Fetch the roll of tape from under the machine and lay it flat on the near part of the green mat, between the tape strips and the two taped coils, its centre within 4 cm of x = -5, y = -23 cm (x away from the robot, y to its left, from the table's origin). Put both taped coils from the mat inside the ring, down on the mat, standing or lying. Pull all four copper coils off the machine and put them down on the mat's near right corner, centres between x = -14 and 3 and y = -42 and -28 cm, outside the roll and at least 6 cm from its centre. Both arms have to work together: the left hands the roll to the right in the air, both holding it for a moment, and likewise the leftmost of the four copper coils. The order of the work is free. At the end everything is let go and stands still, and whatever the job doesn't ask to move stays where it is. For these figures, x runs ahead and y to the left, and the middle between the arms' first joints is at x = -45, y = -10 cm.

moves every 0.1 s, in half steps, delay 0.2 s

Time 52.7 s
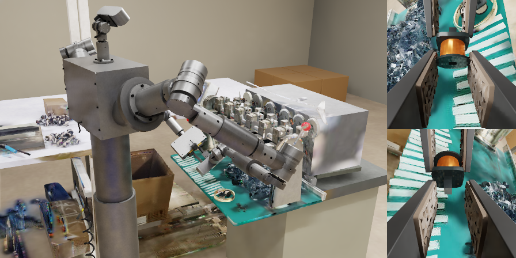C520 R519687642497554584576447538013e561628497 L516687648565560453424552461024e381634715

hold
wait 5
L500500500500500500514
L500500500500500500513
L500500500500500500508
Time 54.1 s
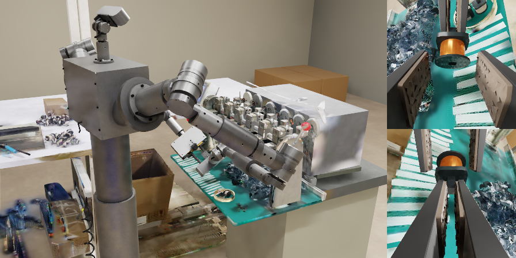C520 R519687642496554584576447538005e561628497 L516688648565560453424552462037e380634715

L485480513
L485480513
L485480511
L491490505
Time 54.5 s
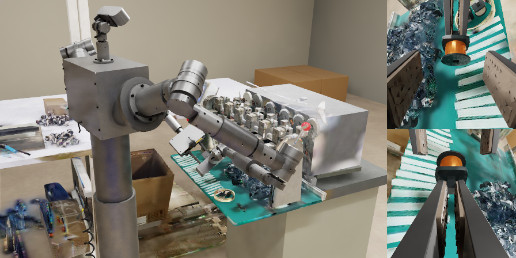C520 R519687642496554584576447538005e561628497 L514684650565559453424553462050e379633717

hold
hold
hold
L489500515498496504500e488498501
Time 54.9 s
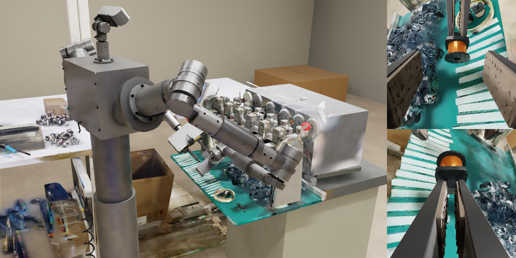C520 R519687642496554584576447538005e561628497 L512682651565559453424553462050e376632718

L457500548487486515500e450498499
L416500587476476526500e404496491
L377496611467468535500e367488484
L349484615463466537500e350476476
L338468604465470533500e348464468
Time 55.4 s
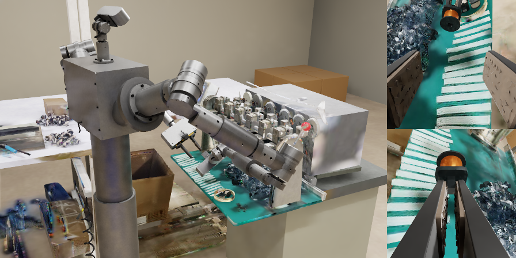C520 R519687642496554584576447538005e561628497 L500681663562562453424536446050e363631717

L344460582471476528500e365456466
L372460557478484520500e394456470
L421474531487490513500e438470480
L469490511496496504500e475488492
